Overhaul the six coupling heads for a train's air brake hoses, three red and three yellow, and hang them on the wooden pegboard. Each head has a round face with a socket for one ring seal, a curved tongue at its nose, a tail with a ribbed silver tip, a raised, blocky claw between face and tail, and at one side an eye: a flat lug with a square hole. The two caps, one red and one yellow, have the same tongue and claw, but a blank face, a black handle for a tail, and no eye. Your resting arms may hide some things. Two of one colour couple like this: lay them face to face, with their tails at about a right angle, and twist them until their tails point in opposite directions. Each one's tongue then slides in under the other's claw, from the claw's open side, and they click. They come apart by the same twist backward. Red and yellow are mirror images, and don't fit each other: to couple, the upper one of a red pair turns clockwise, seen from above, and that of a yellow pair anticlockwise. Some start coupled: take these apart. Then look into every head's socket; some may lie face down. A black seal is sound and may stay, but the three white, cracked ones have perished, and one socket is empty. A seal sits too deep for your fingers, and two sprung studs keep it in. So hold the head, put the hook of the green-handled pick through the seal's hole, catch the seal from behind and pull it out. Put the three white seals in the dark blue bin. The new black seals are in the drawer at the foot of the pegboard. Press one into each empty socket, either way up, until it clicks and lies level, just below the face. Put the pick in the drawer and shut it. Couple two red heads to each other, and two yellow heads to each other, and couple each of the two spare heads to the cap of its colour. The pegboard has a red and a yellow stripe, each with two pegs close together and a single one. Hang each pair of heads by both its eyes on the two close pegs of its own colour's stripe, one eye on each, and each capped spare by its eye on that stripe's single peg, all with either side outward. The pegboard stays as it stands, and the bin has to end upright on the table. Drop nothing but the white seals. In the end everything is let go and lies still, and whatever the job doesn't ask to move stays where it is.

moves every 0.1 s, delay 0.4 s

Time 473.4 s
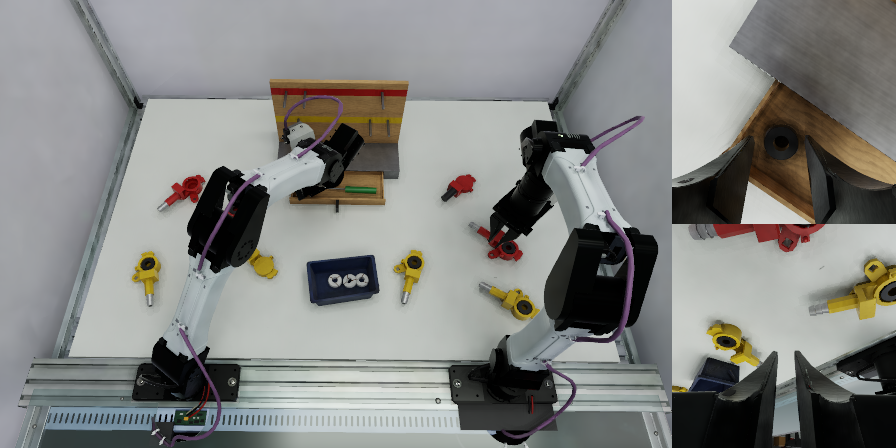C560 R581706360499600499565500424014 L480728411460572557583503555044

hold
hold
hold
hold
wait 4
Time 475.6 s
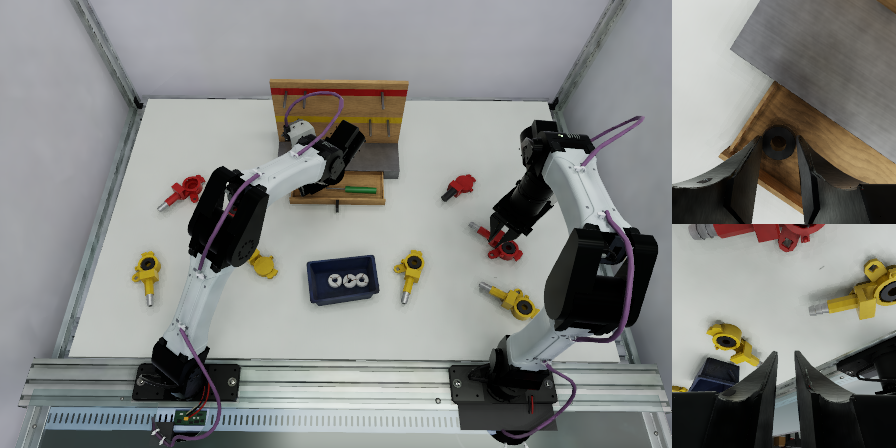C560 R581706360499600499565500424014 L480726411459572556583505555030

L472471494505528496490
L465477501505527496490
L472481505506524497490
L474483506506525497490
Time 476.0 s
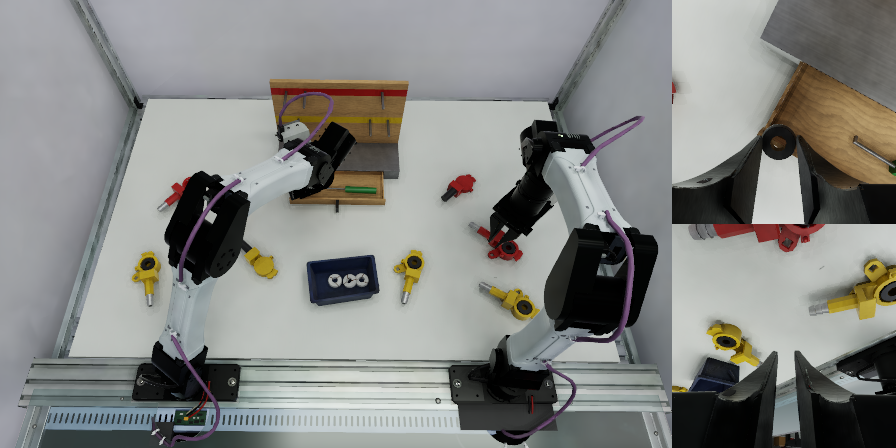C560 R581706360499600499565500424014 L475718402469574560591506540030

L475483506506525497490
L471484505506525497490
L466483507506525497490
L467483509507526497490
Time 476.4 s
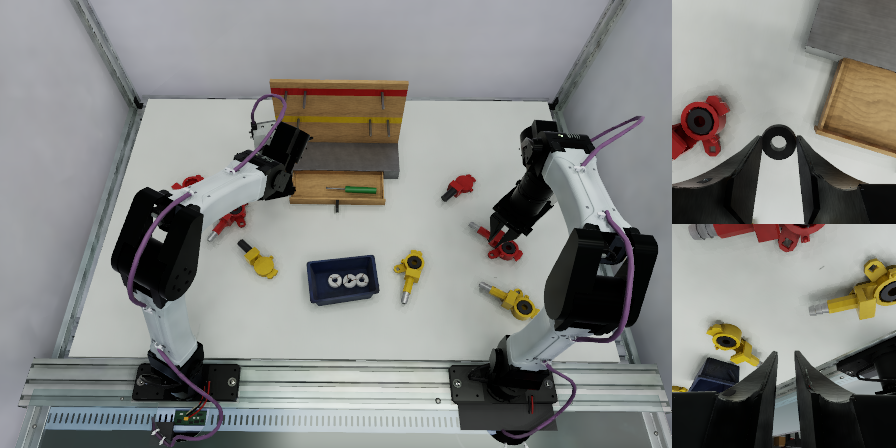C560 R581706360499600499565500424014 L461715400482575563597505522030

L468485509507527497490
L482487507507522497490
L483489508506522498490
L481489509506524498490
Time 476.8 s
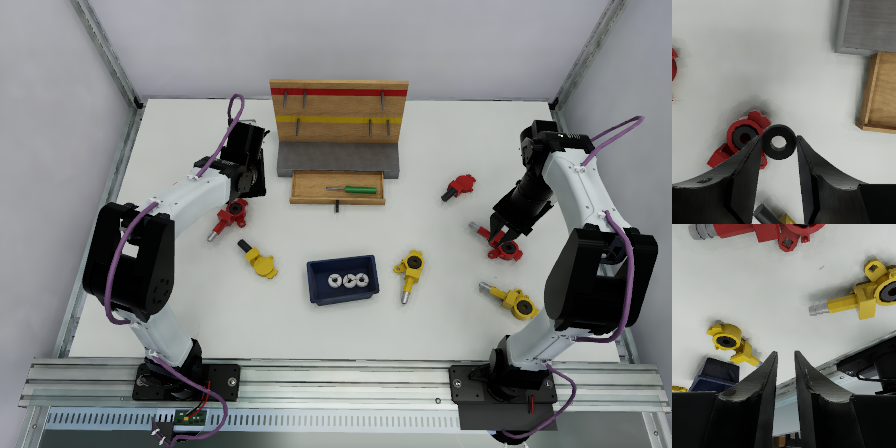C560 R581706360499600499565500424014 L447714401495576564600502505030

L473489511507525497490
L465490515507526498490
L467491518506528498490
L479493518505528498490
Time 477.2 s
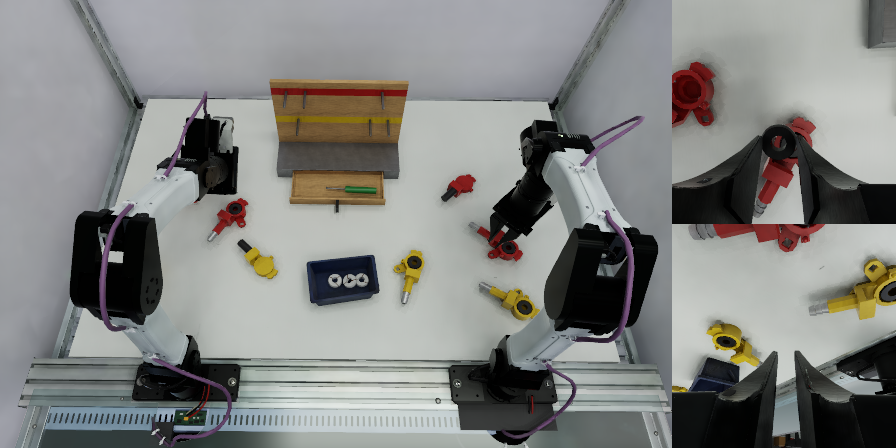C560 R581706360499600499565500424014 L437714402507577564599501488030

L484497517504530498490
L488500514503530498490
L491499513504527497490
L495501512503526497490
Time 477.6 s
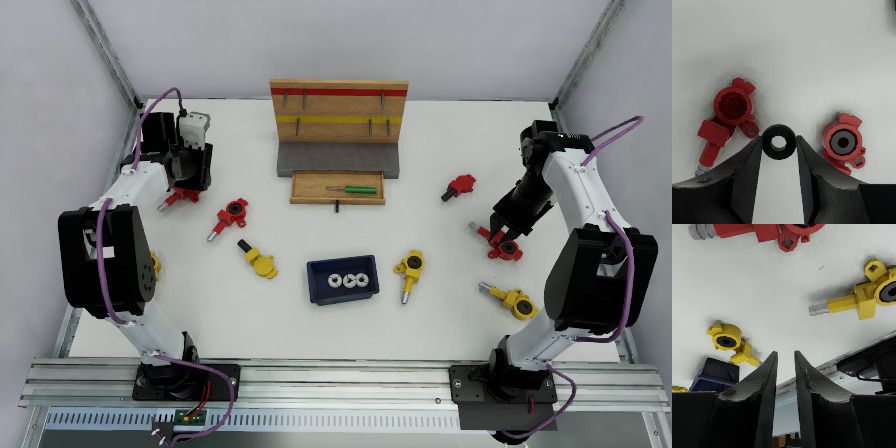C560 R581706360499600499565500424014 L422713407519575563596500472030

L500502509503524497490
L504501510503523497490
L507503505503518497490
L509504501503513496490
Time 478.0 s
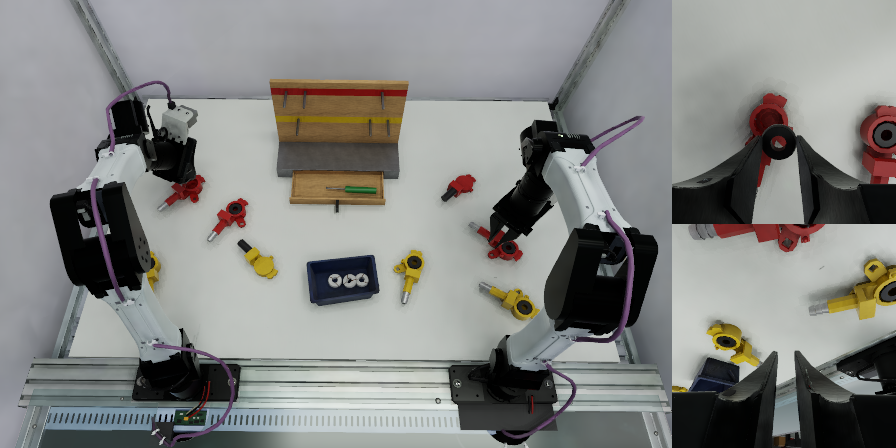C560 R581706360499600499565500424014 L414714412532575558588500453030

L509504499503509496490
L508504501503507496490
L507506501502506496490
L507507501502505496490
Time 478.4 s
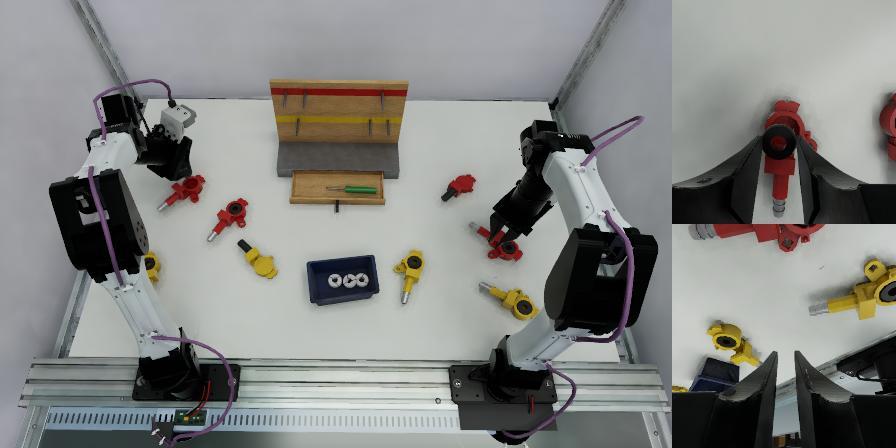C560 R581706360499600499565500424014 L413716414540575553580500440030

L507504501503504496490
L507499502503503497490
L507498502504503497490
L506498502504503497490
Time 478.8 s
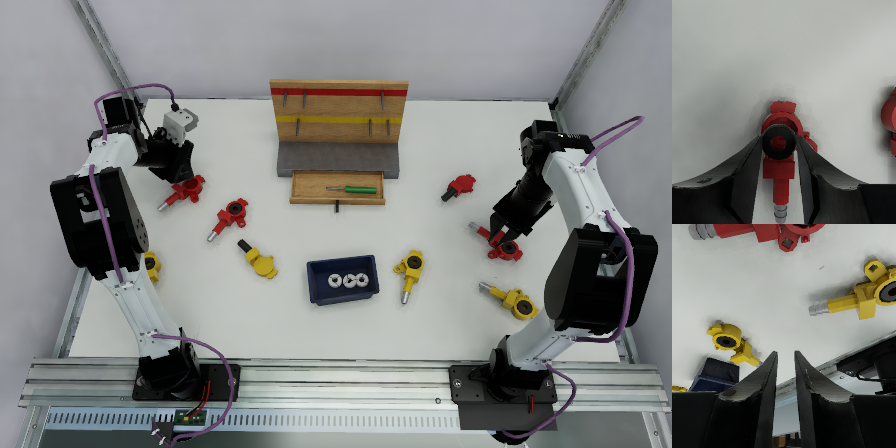C560 R581706360499600499565500424014 L413719414542575551577499437030

L506498502504503497490
L507498502503503497490
L506498501503502497490
L505499500502502497490
L503499499
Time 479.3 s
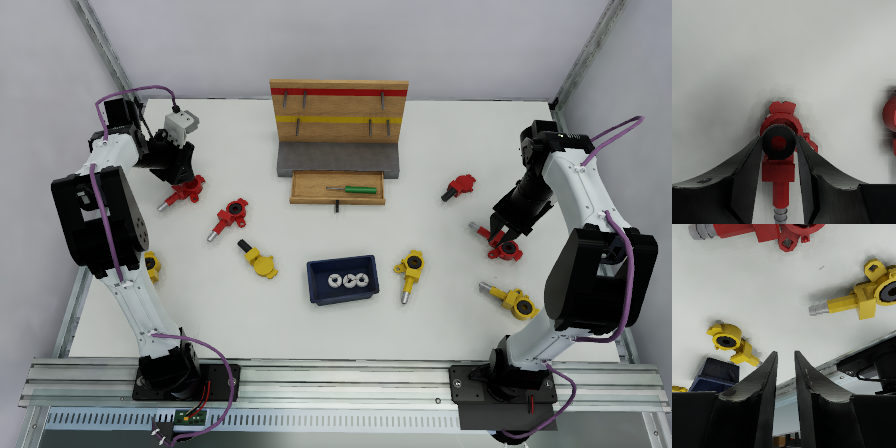C560 R581706360499600499565500424014 L414719414543575551577499436030

L501497500
L500497501
L499498500
L499498500
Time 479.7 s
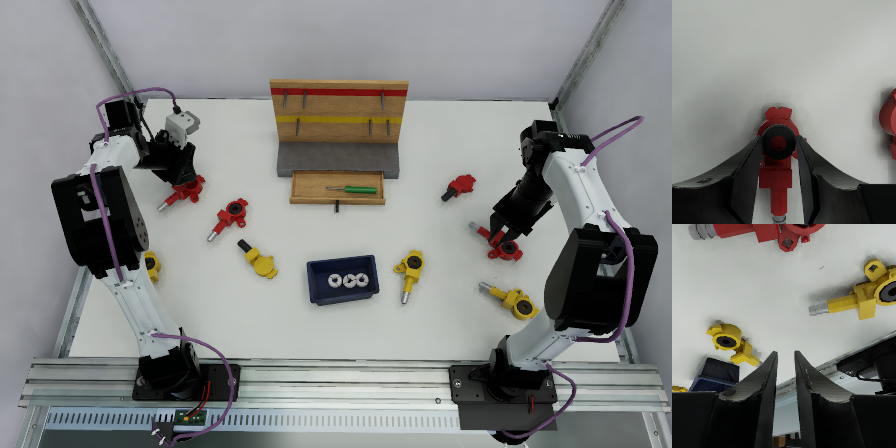C560 R581706360499600499565500424014 L415720414546573551576498435030

L499498500
L499498500
L499498500
L499498500
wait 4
L498499499
L496500498
L495504498
L496506497
L498507497
L500510498
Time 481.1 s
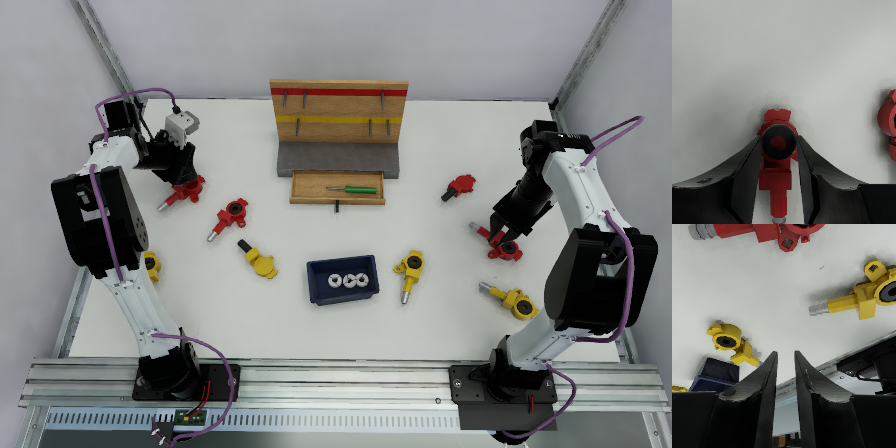C560 R581706360499600499565500424014 L415720415547572551575498434030

L501512498
L501511499
L501512499
L501512500
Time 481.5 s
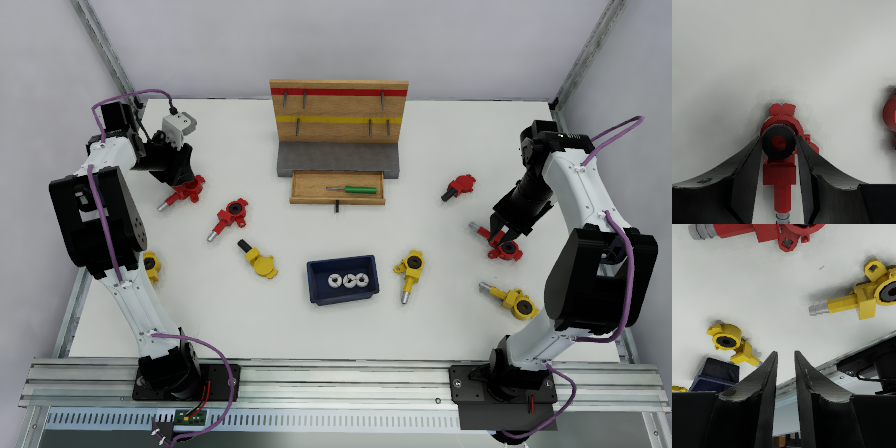C560 R581706360499600499565500424014 L414720414546572552576498435030

L501512500
L501512500
L501511500
L501511499
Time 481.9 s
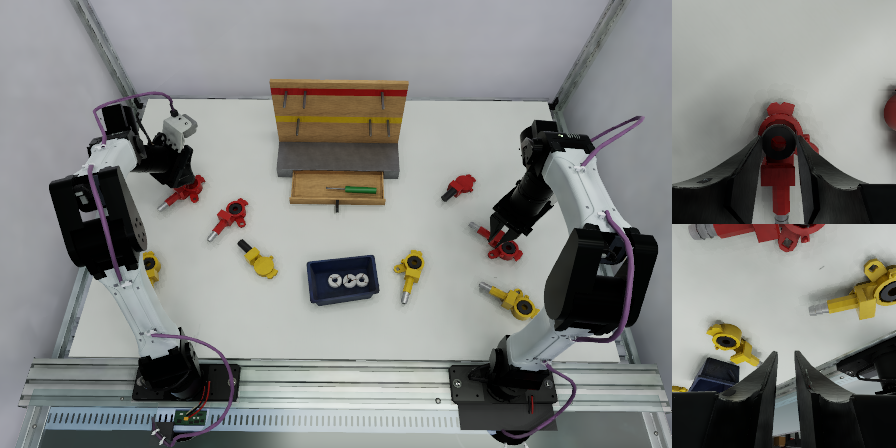C560 R581706360499600499565500424014 L414721414546572552576499435030

L501511499
L501511499
L501510499
L501509499
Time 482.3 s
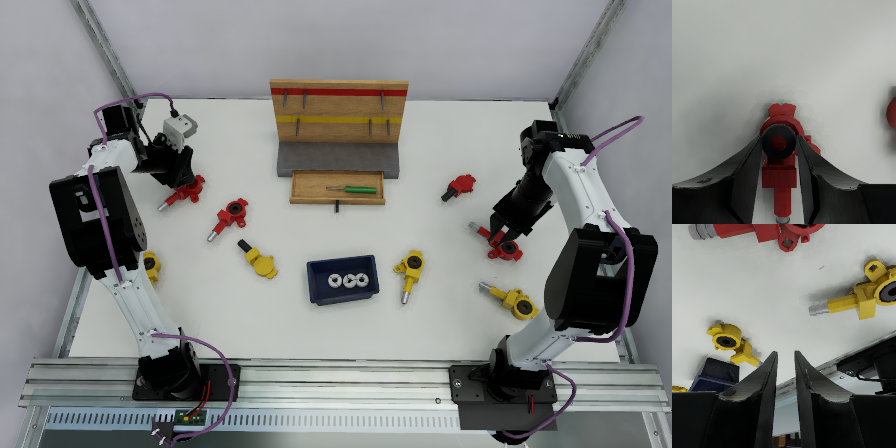C560 R581706360499600499565500424014 L413721414546572552576499435030

L501507499
L501504499
hold
hold
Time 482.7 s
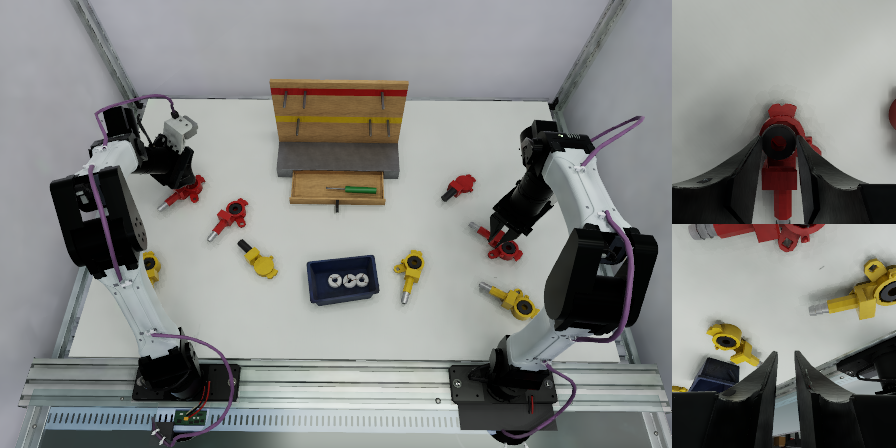C560 R581706360499600499565500424014 L413723414546572552576499435030

hold
L500500500
L500502500
L500504500
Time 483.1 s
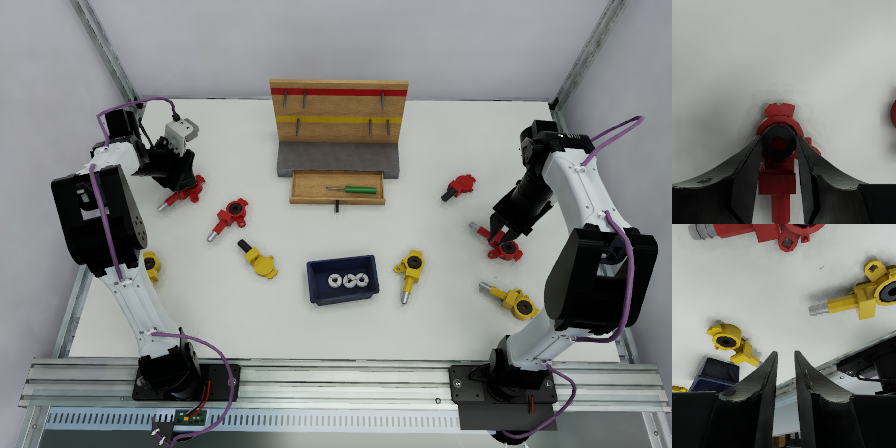C560 R581706359499600499565500424014 L414724414546572552576498434030

L501507500
L501509499
L501510499
L500508500
L500505500
L500506499499499501514
L500506499499499501511
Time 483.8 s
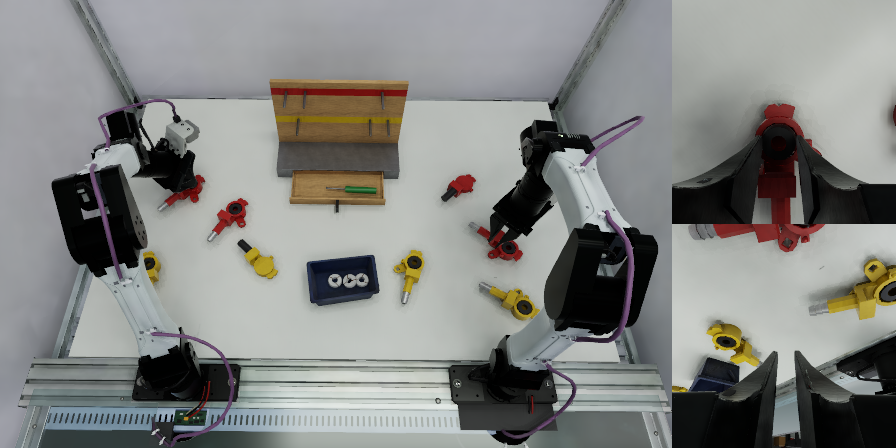C560 R581706359499600499565500424014 L414726414546572552575498434030

L500506499499499501511
L500505498
L500505498
L500505498
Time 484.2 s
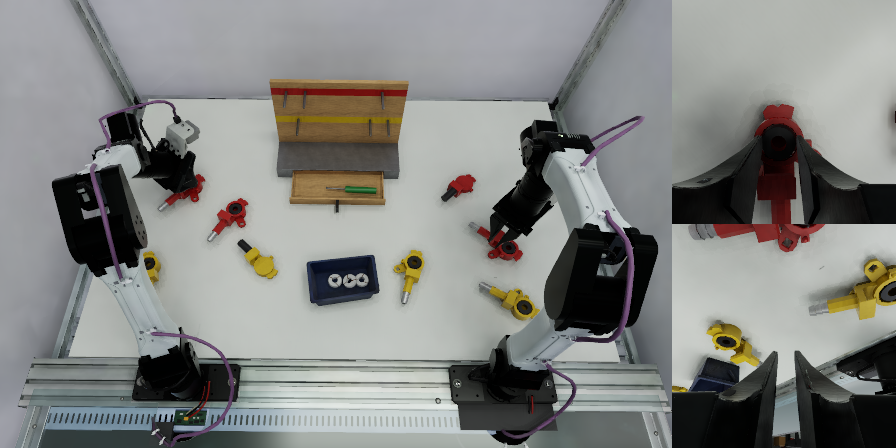C560 R581706359499600499565500424014 L414726414547571553575499434040

L500501498
L499498498
L499489497
L499480498
L499477498495499504500
L499474498492499507500
L498476501488500511473
L501483501484500514473
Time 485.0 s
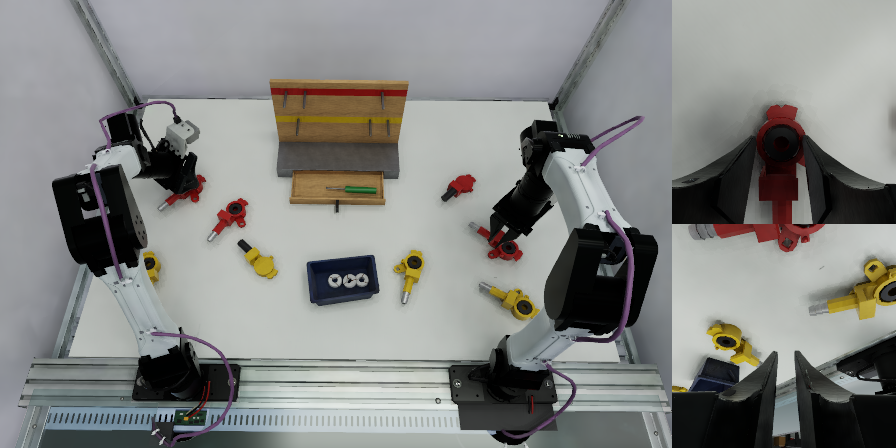C560 R581706359499600499565500424014 L414726414547571553575499434040

L503494497480501517480
L502502491476500518500
L500502488475500519500
L497498488476499520500
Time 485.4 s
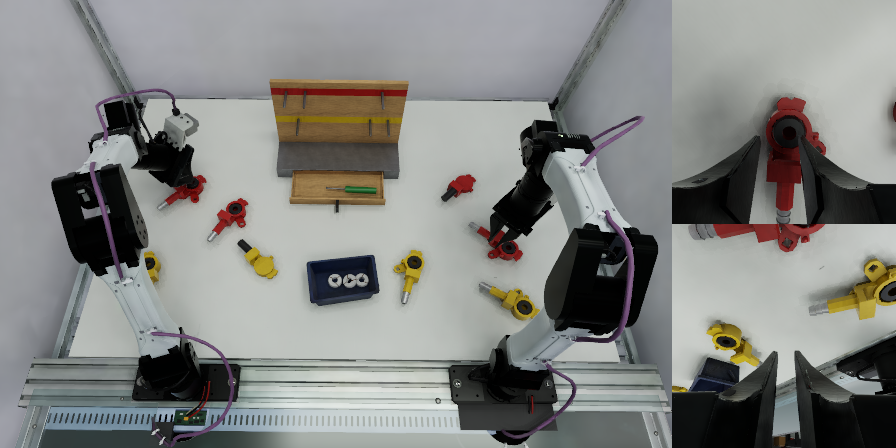C560 R581706359499600499565500424014 L412720416540578548577500436014

L497496487476499520500
L497495485476499519500
L497494484479498516500
L497493481482498513500
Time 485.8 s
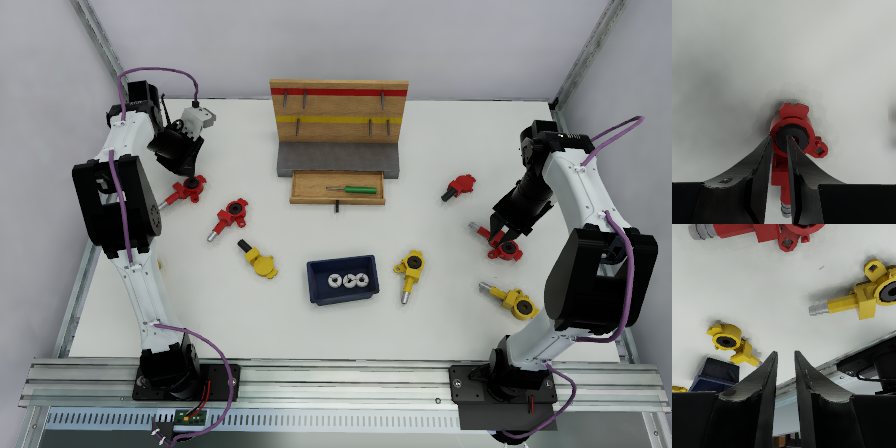C560 R581706359499600499565500424014 L414723418526592530575500434014

L497490480486498509500
L498486484491498506500
L499486488495499504500
L501487490497499502500
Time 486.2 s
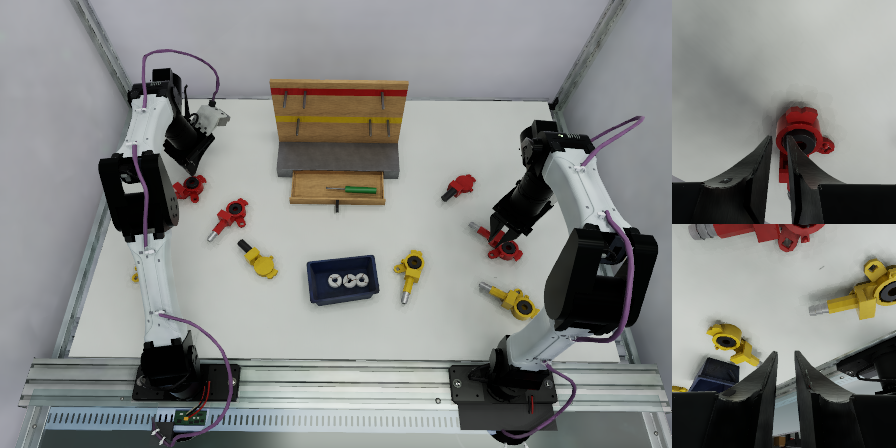C560 R581706359499600499565500424014 L413726419512598514575500434014

L502487493
L502487494
L502487496
L502488499
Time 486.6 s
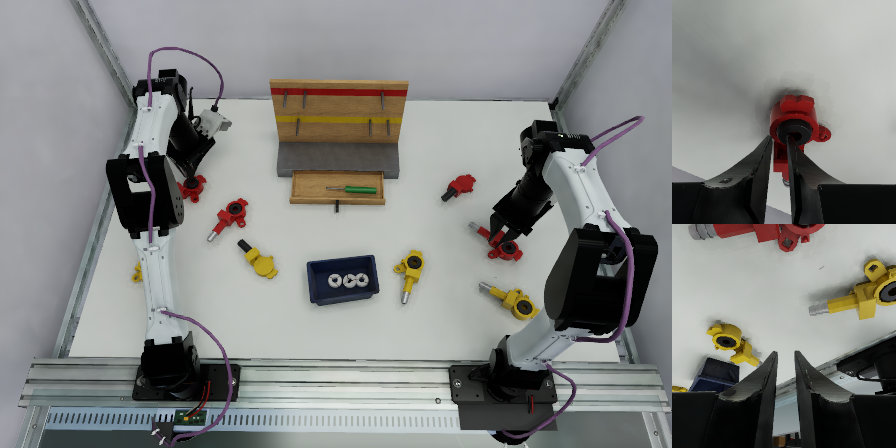C560 R581706359499600499565500424014 L412726416508599508576499435014

L501489502
L500493501
L500495501
L499495502
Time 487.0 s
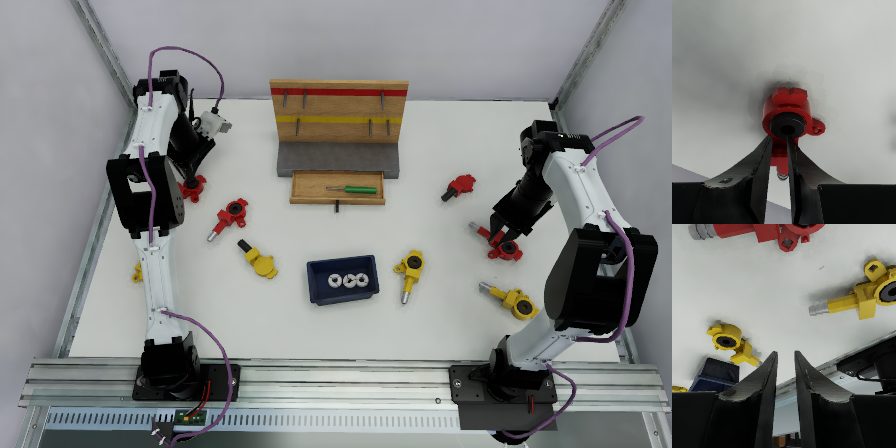C560 R581706359499600499565500424014 L413724414507600505576498435014

L499495502
L500495502
L500496502
L500496502
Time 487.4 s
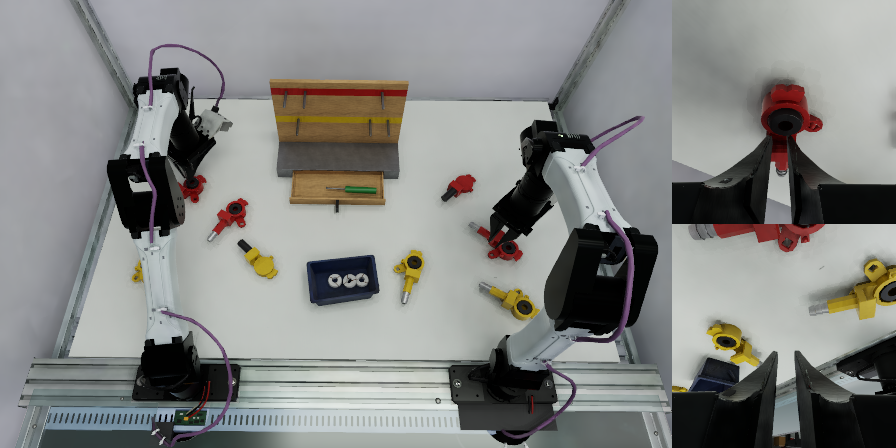C560 R581706359499600499565500424014 L413724414507600505576498435014

L500497502
hold
hold
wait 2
L501503500
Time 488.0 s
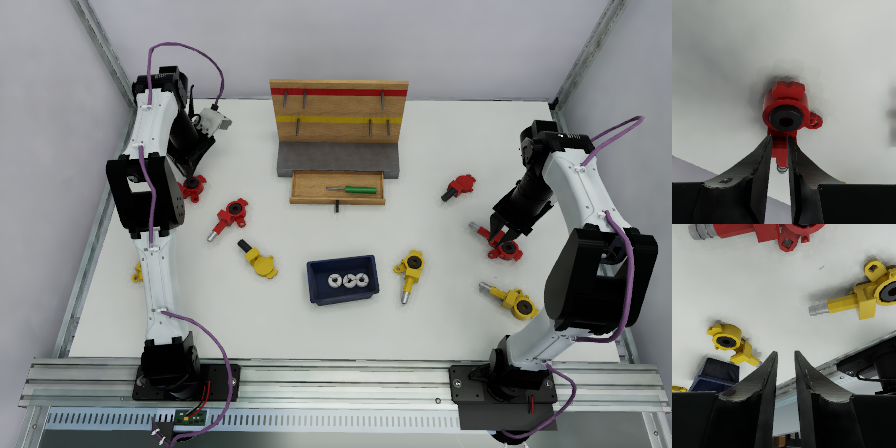C560 R581706359499600499565500424014 L413722414507600506576499435014

L502505499
L504509499
L506514498
L506514499
L505513500
L503511501
L501510501
L501510500
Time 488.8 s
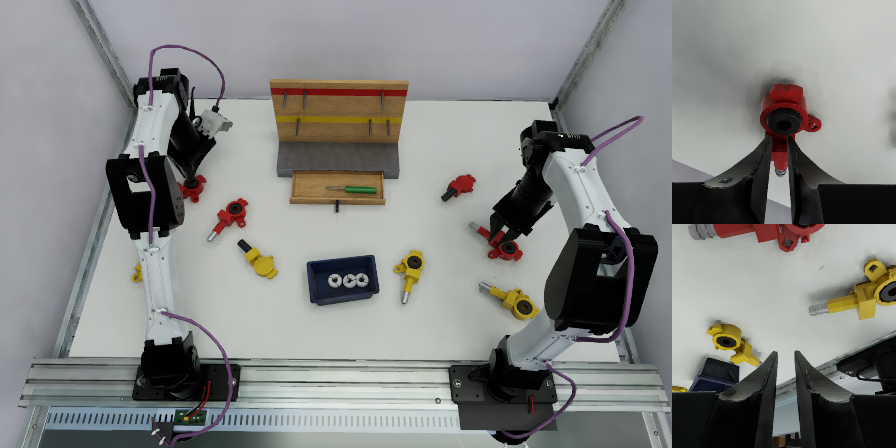C560 R581706359499600499565500424014 L414725414507600505576498435014

L501511501
L501514500
L501518500
L501521500
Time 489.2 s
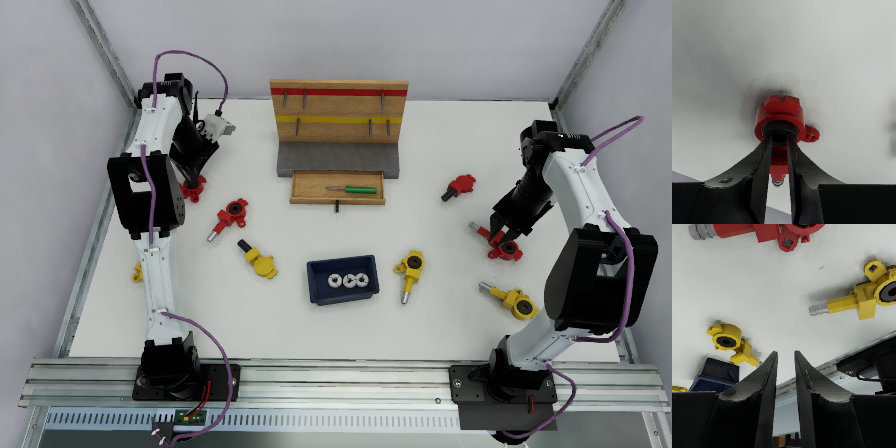C560 R581706359499600499565500424014 L414727414507600506576499435014

L501524500
L501524500
L501526500
L501527500
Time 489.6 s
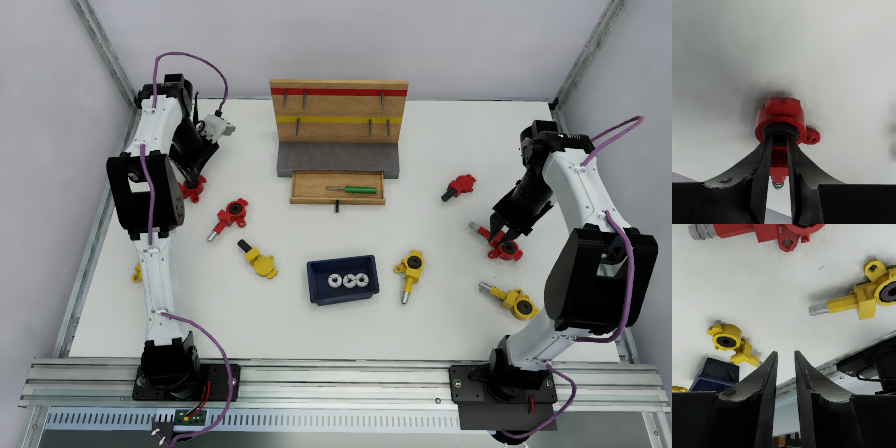C560 R581706359499600499565500424014 L414728414506600507576499435014

L501529500
L501528500
L501528500
L501528500
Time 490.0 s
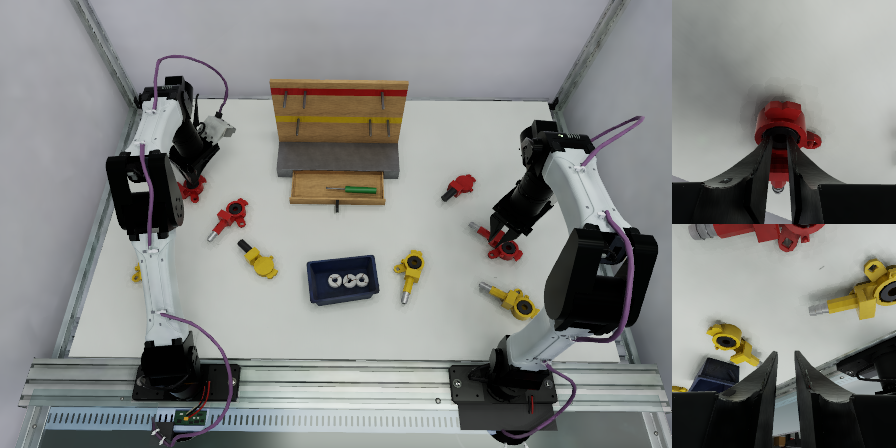C560 R581706359499600499565500424014 L414728414506599508576500435014

L501528500
L501521500
L501514500
L501502500
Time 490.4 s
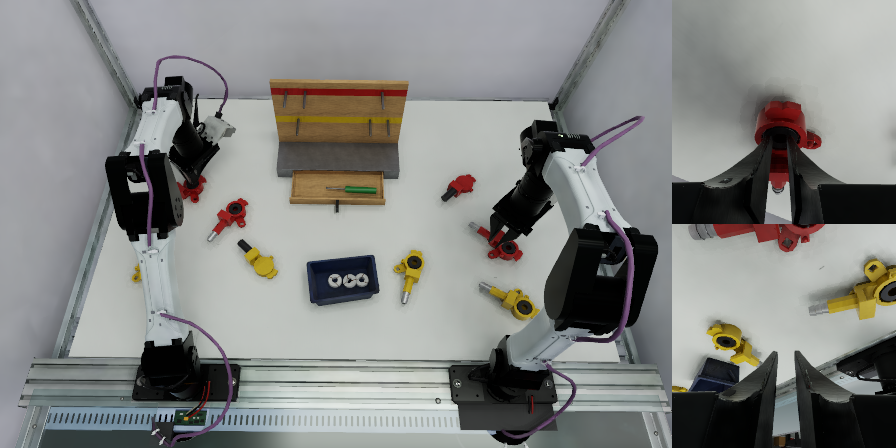C560 R581706359499600499565500424014 L414728414506599508576501435014

L501491500
L501484499
L502482495496500500500
L502492490494500500500
L502502488492500500500
L502507489492500500500
L502508491494500500500
L501509493494500500500
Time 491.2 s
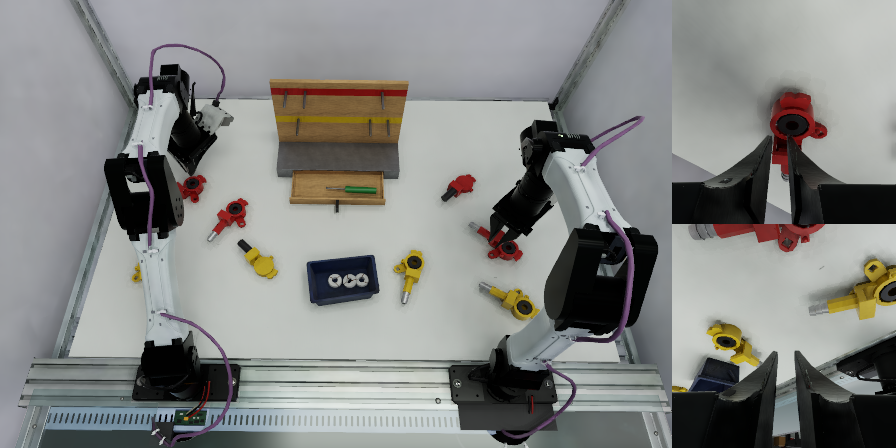C560 R581706359499600499565500424014 L414720417506599513576504435014

L501510493494500500500
L501509493495500500500
L501507495496500500500
L501501497
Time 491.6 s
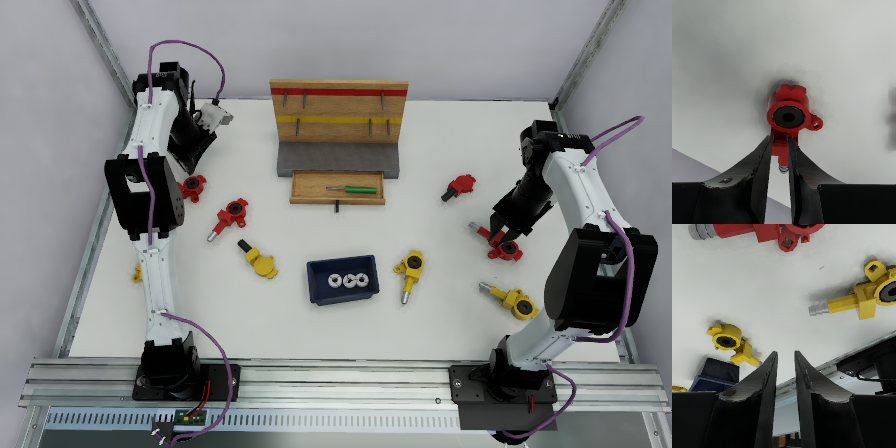C560 R581706359499600499565500424014 L414720416506599511576503435014

hold
hold
L499500502
L499499502
